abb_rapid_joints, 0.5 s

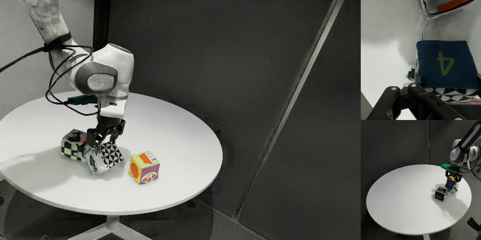R joints 1 28 -4 -123 10 149 78, 558 -27 88, -3 7 -100, 100 3 -3, 70. Camera 118 -485 540, 82 38 -42, 50 -84 22
MoveAbsJ [0.6,28.2,-4.1,-122.9,10.3,148.8,77.9], vmax, fine, tool0;
g_MoveTo 70.4;

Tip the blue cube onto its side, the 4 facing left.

MoveAbsJ [31.7,33.4,-27.7,-124.1,-19.1,150.4,115.4], vmax, fine, tool0;
g_MoveTo 30.0;
